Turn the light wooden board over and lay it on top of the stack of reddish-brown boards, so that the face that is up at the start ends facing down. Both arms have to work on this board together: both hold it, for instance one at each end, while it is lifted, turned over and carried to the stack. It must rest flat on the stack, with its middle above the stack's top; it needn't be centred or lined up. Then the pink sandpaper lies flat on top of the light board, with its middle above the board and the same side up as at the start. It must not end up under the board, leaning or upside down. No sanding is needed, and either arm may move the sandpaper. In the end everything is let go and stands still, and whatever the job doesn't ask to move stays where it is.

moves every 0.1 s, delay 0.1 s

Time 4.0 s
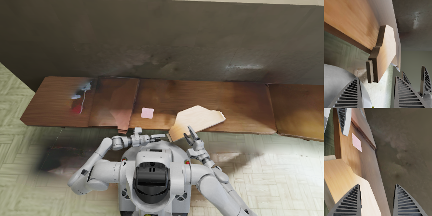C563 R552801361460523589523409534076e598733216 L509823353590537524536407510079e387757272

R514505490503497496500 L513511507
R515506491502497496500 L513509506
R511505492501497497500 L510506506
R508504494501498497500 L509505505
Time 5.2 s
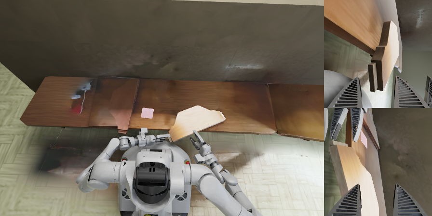C563 R562804355456522587512405530076e601730218 L519830356589537525536407510079e394763276

L500501502
hold
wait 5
L507503502
L513506504500501500500
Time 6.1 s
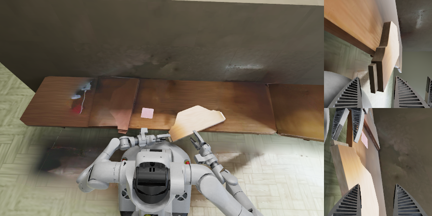C563 R562804354455522587512405530076e601730218 L519831356589537525536407510079e395764277

L521508507
L526509510
L525507510
L521506510
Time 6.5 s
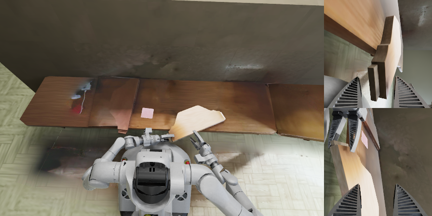C563 R562804354455522587512405530076e601730218 L528835358590537524536407509079e400767280

L516506507
L513504506
L507501504500500500460
L502500502500500500460
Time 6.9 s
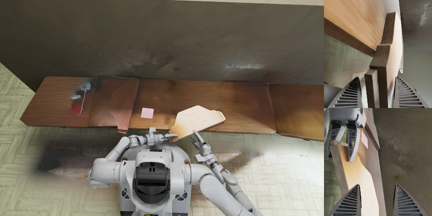C563 R562804354455522587512405530076e601730218 L534837360590537524536407509070e405770283

L499502501500500500460
L496505498499500501460
L496504499499500502460
L497504499500500502460
